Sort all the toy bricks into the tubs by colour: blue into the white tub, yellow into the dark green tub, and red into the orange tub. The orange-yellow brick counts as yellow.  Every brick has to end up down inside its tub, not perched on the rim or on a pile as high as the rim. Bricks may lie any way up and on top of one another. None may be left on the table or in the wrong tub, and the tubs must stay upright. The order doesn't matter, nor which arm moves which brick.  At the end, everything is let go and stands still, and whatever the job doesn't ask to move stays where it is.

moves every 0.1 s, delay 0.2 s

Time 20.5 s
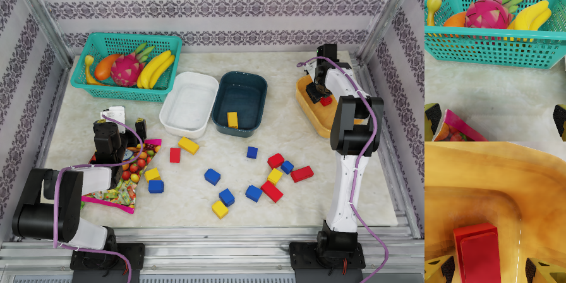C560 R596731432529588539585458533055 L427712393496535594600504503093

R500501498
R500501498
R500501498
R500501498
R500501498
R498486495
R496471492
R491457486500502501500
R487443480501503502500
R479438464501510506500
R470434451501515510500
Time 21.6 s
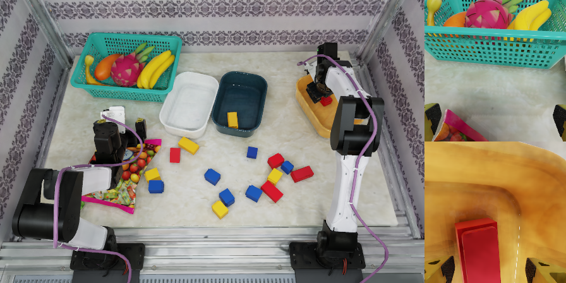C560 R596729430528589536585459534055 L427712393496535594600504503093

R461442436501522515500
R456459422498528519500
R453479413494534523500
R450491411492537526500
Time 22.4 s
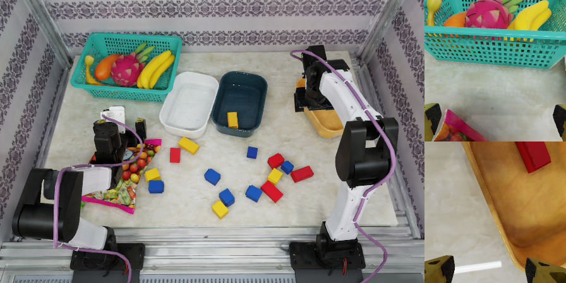C560 R573710397517596524598484492055 L427712393496535594600504503093

R452507414488539519500
R454509414488535516500
R459511423490527513500
R463511432493519510500
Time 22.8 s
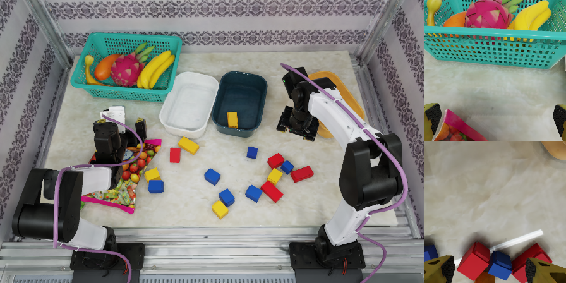C560 R557713375506599512591500459055 L427712393496535594600504503093

R473511447495512507500
R480511460497506506500
R492513474496506503500
R499516481494505501500
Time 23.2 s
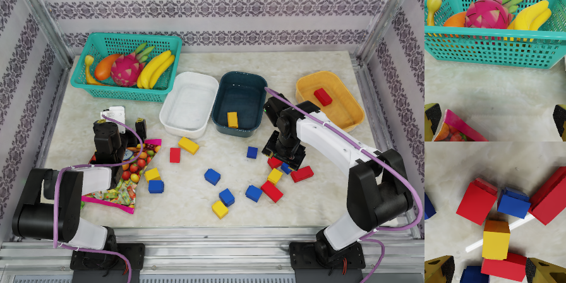C560 R546718356501600504585501447055 L427712393496535594600504503093

R502511487495505501500
R502508487495503501500
R501506487495503501500
R501505487495502501500
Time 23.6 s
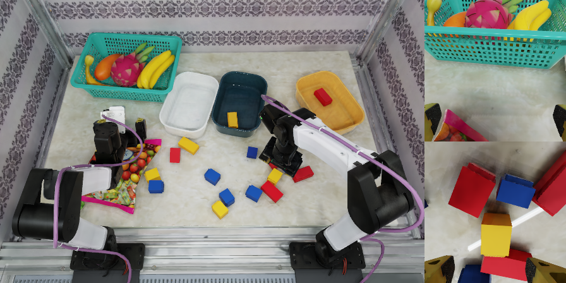C560 R545721354500600503583501445055 L427712393496535594600504503093

R501505487495502501500
R501505487495502501500
R501504488496502501500
R501502491497501500500
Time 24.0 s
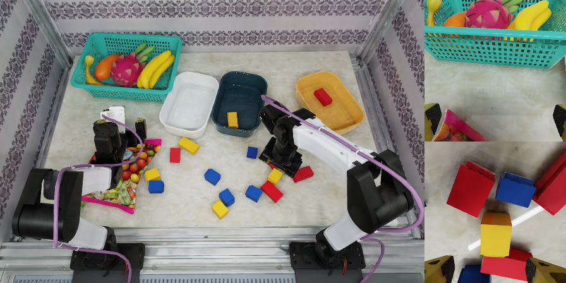C560 R545721353500600502583501444055 L427712393496535594600504503093

R501500494
R501499497
R502498497
R502499497
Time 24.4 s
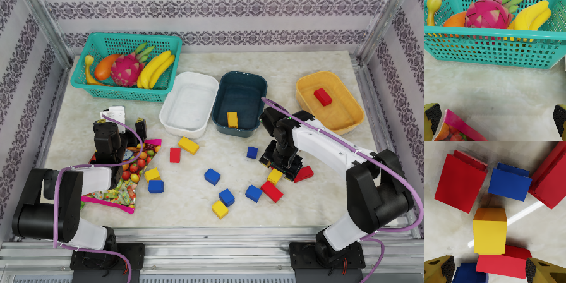C560 R545723351499600499582500443055 L427712393496535594600504503093

R502499497
R502498497
R501498498
R501498499
R500498499
R500498500
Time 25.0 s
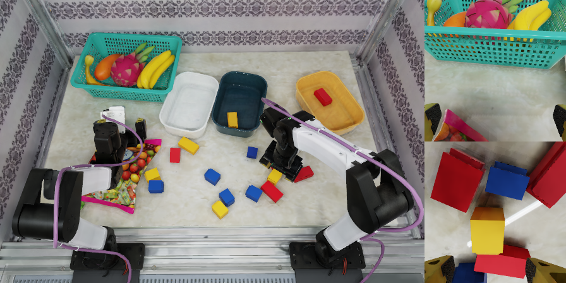C560 R545723351500600499582499443055 L427712393496535594600504503093

R500498500
hold
hold
hold
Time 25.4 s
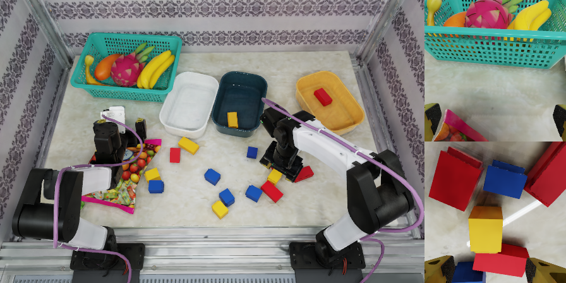C560 R545723350500600498582499443055 L427712393496535594600504503093

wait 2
R496505505502502501500
R493511510503503502500
R493519511504503502500
R492527512504503502500
R494531509502502502500
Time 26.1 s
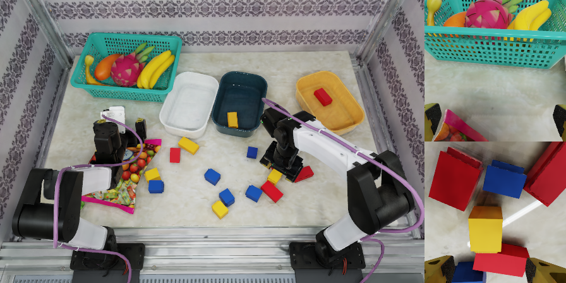C560 R545723351500600499581500442055 L427712393496535594600504503093

R494532508
R496528506501501500500
R497523505500501500500
R496516506
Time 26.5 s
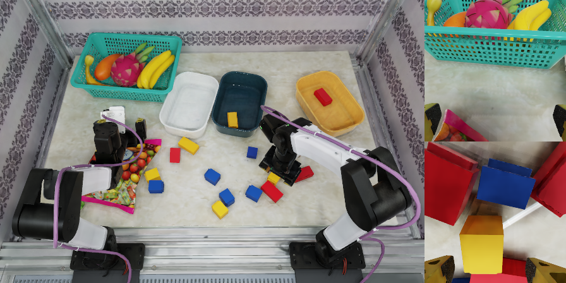C560 R545730350500600499581499441055 L427712393496535594600504503093

R496513506
R496511505
R496510505
R496510504
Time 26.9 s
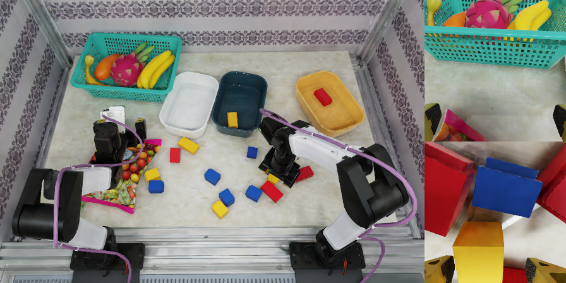C560 R545732350500600498581499441055 L427712393496535594600504503093

R496510505
R497508504
R498505503
R499502502
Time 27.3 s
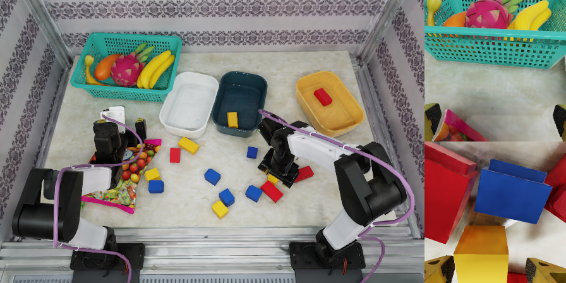C560 R545734351500600498581499441055 L427712393496535594600504503093

hold
hold
hold
hold
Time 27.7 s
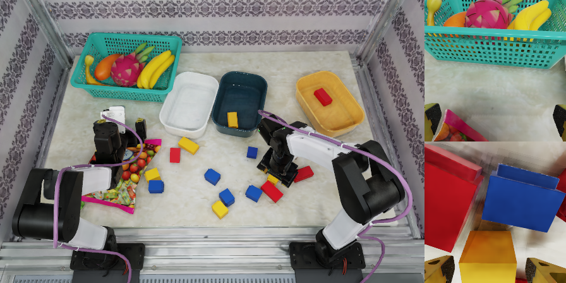C560 R544735352499600500580500440055 L427712393496535594600504503093

R501500498500500500460
R500500498500500500460
R500499499500500500463
R500499499500500500470
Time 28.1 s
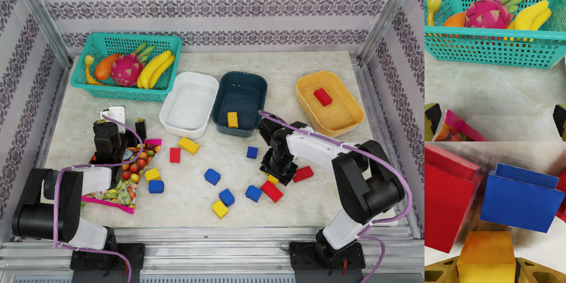C560 R545735351500600499580500440034 L427712393496535594600504503093

R500499499500500500470
R500499499500500500470
R501487498
R502476496
R504460495499496499490
R505445497498492499490
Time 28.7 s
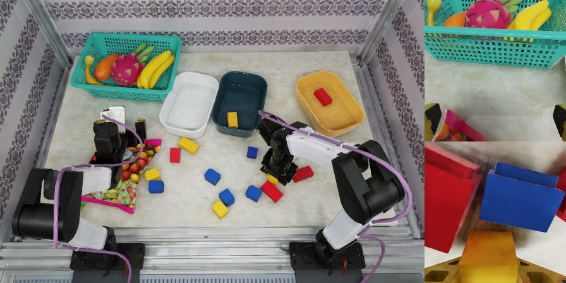C560 R545735351500600499580500440031 L427712393496535594600504503093

R501437512498477499490
R500439521495464498490
R496442533497449498490
R494449541497439497490
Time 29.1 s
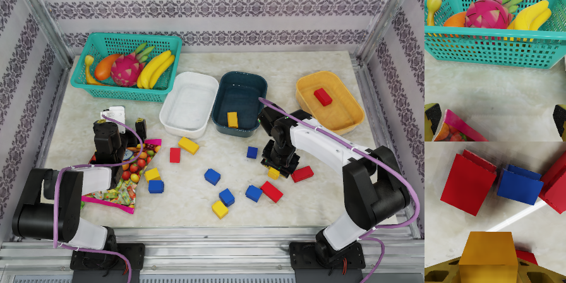C560 R543721354499600500586501449031 L427712393496535594600504503093

R494457544499434496490
R493460545500432496490
R493468546501432495490
R493474548502433495490
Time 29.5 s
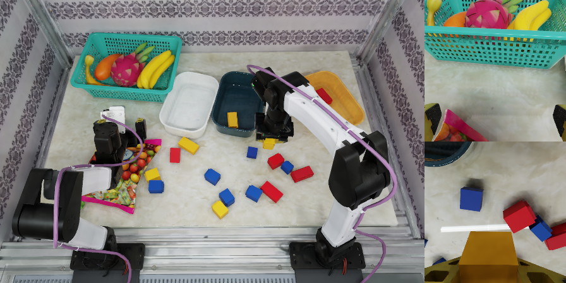C560 R536705371497600503600503501031 L427712393496535594600504503093

R492487553505437494490
R491497556507440494490
R489515559511444494490
R487527562515446494490
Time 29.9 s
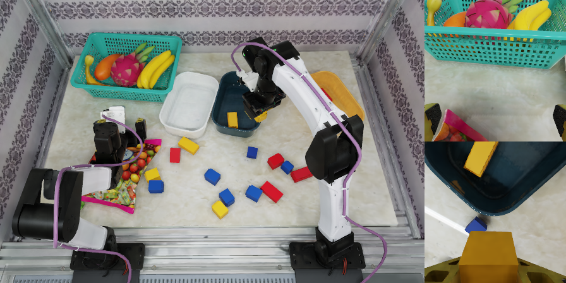C560 R529698390495600508581499558031 L427712393496535594600504503093

R491547551513453494490
R491557549514460496490
R497559535510472496490
R501559525506482497490
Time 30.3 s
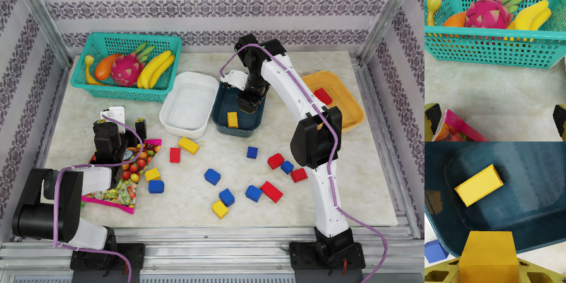C560 R525709403494599511544493590031 L427712393496535594600504503093

R504546518504490498490
R505534514503494498490
R502520511503496499490
R498513508503496499490
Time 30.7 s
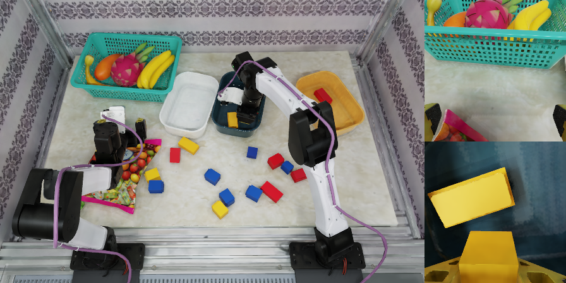C560 R524727404495599510527492596031 L427712393496535594600504503093

R499509507502497499490
R501507507502498499490
R503506508502498499519
R503506508502498499519
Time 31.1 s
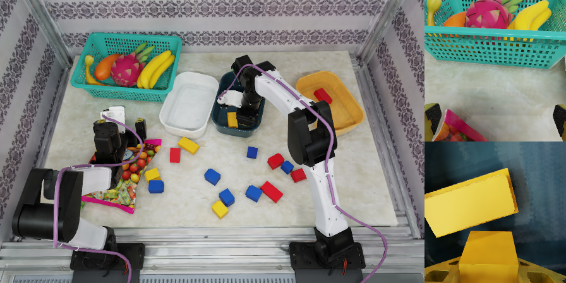C560 R524730405495599510525491596031 L427712393496535594600504503093

R503506508502498499517
R503506507
R503506506
R503504504
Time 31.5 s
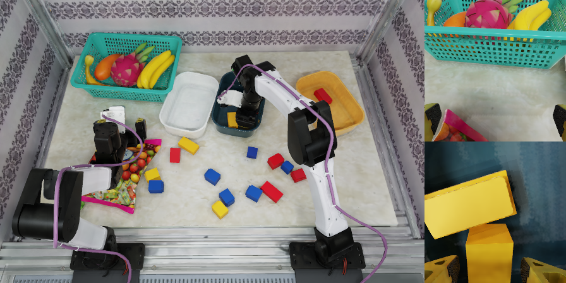C560 R524730405494599511524491597048 L427712393496535594600504503093

R502502503
hold
hold
hold
